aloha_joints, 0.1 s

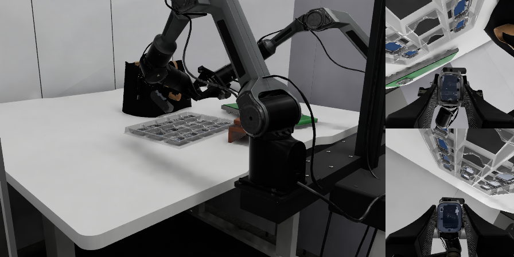R joints 20 135 -94 88 52 26, 457 41 116, 17 91 -38, -86 -5 -51, 36. L joints -6 125 -79 -87 58 -20, 450 65 127, 25 -89 -38, 87 3 50, 37. Camera -343 810 302, 70 -66 -27, -68 -73 0
[-0.108, 2.175, -1.372, -1.516, 1.019, -0.341, 0.37, 0.350, 2.356, -1.649, 1.528, 0.914, 0.449, 0.36]

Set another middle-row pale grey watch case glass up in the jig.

[-0.106, 2.177, -1.372, -1.518, 1.026, -0.344, 0.52, 0.352, 2.355, -1.646, 1.531, 0.912, 0.447, 0.31]
